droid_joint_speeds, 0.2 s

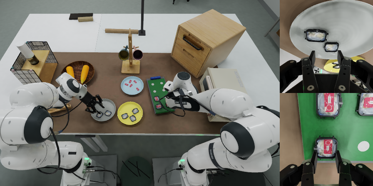R joints 16 -15 -1 -156 -3 143 -79, 375 -262 42, 0 0 -100, 98 17 0, 37. L joints -2 -10 -2 -153 -42 116 -39, 322 244 53, -27 -58 -77, 91 -42 0, 49. Camera -156 -12 1037, 53 -2 -85, -1 -100 2

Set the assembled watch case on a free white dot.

[-0.01, 0.01, 0.01, 0.00, 0.00, 0.00, 0.00, 1.00, 0.00, 0.00, 0.00, 0.00, 0.00, 0.00, 0.00, 0.45]
